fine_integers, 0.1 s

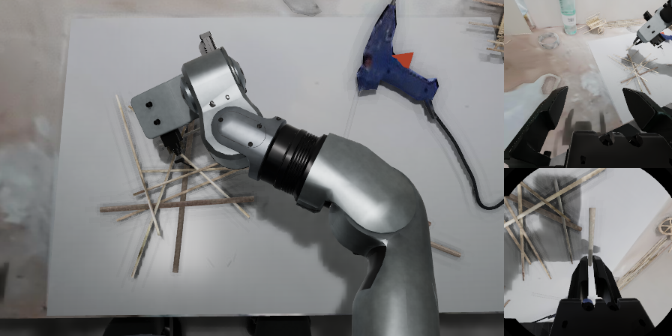R 345 -4 51, 24 2 -97, 88 41 23, 6. L 151 283 156, 74 -31 -59, -33 -94 8, 82. Camera 155 -8 688, 15 -7 -99, 3 -100 8
34468,-374,5136,15863,24694,2166,587,15112,28299,15633,25934,-3809,12848,8180

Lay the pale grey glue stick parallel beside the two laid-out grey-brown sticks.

34431,-390,5273,15943,24676,2226,0,15107,28300,15641,25938,-3817,12847,8180
